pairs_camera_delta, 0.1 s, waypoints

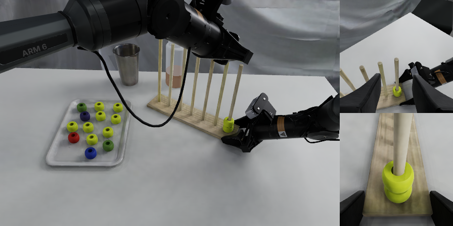R 174 51 698, -70 13 70, 54 -54 65, 71. L 108 -125 490, 59 4 80, 69 49 -53, 37. Camera 513, 2 -74 -67

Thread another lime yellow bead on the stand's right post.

R: position x=+1 y=+0 z=+0 rotation rx=-0.1 ry=+0.0 rz=+0.1 grip=-8 | L: position x=-25 y=+7 z=+44 rotation rx=-0.1 ry=-0.1 rz=+0.2 grip=+1
